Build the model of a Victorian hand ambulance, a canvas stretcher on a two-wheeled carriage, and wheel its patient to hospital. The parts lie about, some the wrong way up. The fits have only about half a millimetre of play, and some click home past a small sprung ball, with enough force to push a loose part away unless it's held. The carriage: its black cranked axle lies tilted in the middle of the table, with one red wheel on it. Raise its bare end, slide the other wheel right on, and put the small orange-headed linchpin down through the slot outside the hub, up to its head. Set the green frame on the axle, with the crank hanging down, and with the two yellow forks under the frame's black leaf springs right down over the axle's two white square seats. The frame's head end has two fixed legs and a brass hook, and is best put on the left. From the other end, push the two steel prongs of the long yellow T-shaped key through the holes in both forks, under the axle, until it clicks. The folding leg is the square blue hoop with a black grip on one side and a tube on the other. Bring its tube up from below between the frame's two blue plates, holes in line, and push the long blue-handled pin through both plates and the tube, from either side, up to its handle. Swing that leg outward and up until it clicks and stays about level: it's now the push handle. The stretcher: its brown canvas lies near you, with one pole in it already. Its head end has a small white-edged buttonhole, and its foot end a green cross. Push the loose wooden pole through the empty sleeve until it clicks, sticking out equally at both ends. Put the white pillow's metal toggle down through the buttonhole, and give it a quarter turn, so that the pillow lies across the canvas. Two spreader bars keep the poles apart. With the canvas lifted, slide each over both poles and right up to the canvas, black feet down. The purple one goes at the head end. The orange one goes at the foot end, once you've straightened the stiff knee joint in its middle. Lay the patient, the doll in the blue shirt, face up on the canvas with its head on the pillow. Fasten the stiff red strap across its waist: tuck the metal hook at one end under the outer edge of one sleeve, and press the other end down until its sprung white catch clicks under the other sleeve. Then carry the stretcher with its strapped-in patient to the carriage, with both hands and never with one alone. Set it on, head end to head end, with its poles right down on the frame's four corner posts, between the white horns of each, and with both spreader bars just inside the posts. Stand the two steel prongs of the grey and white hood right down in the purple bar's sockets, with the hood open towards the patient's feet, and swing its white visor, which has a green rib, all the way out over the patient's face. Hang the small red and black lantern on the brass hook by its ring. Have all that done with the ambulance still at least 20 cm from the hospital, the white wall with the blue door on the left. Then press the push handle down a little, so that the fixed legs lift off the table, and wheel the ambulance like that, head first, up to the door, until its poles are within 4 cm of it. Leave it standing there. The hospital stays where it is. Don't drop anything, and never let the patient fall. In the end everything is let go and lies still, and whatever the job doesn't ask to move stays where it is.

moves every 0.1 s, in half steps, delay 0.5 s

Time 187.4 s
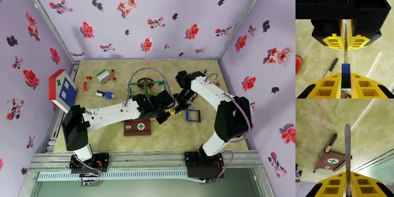C559 R536683335459587473554499416005 L527675329542587527553500416011

L497498497
L497498499
L497500497
L497500499
L497500499
hold
R497500499501500502514
R497500499501500502512
R497500499501500502509
R505504496 L505492502
R508508494496498495500 L511488506504500494490
R508508494496498495500 L511488506504500494490
R507508492496498495500 L511488506504500494490
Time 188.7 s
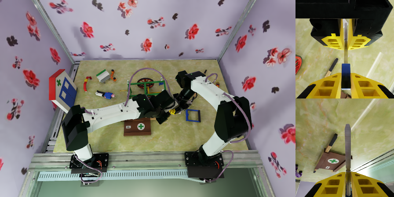C559 R535682336457587474554501416016 L526676329540588526554500416011

R508508494496498495500 L511486506504500494490
R520484500496500495500 L511488506504500494490
R530460508496500495500 L511488504502500495490
R545456512503484497500 L509490505
R554466508507466497500 L506490504
R563500493512440497500 L505490502
R567522487516420497500 L505492502
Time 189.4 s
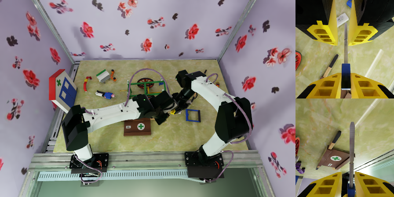C559 R534681336456586474553502415016 L525677328539588526554500416011

R569534488522408499500 L505492502
R570534490526402499500 L503494503
R571536492529400500500
R572540489529398500500
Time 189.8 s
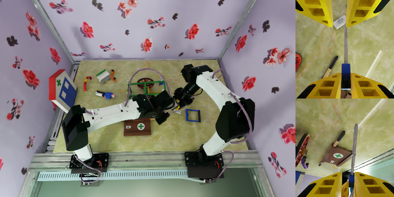C559 R541674340458588477561508421016 L526676329540588526554500416011

R573544486526396499500
R574544492529396500500
R572540500534396502500
R571538507537396503500
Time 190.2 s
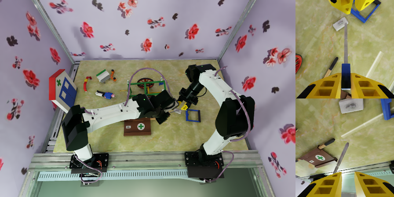C559 R549678341467591475587519454016 L527675329541587526554500416011

R570534509541396503500
R568532513542394505500
R568532515542394505500
R567532517542394505500
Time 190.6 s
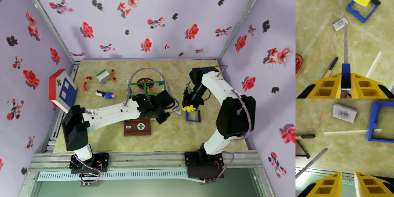C559 R559684338478594473597523500016 L527675329541587526554500416011

R567532517542394505500
R566532518543394502500
R564530519543396502500
R560530521541398503500
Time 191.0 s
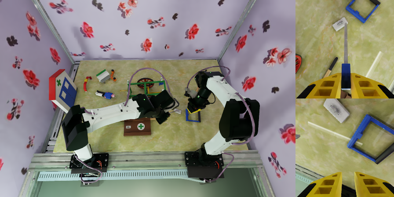C559 R569688338485597480585523547016 L527675329541587526554500416011

R549524521536412501500
R539518522530426499500
R521510517523448498500
R511504515517468499500
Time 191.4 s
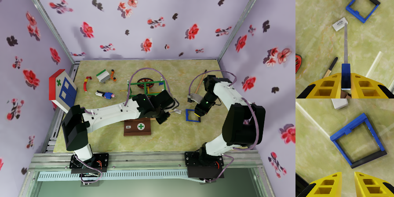C559 R579694338487599492549514586016 L527675329541587526553500416011

R504502509511482499500
R503502505507490501500
R502502504506494499500
R502502504504496500500
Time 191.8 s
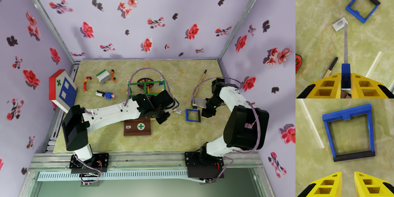C559 R585696340487599498522504598016 L527675329541587526553500416011

hold
hold
hold
hold
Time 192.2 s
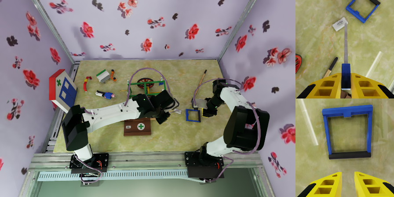C559 R585696340488599501515501599016 L527675329541587526553500416011

hold
hold
R496522500501498502540
R495540503501498502540
